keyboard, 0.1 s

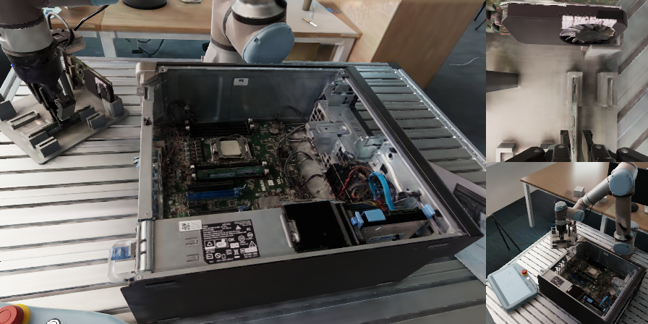R -325 458 479, 0 100 0, 81 0 -59, 16. Camera 493, 10 75 66, 99 -13 0

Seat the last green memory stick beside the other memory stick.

-
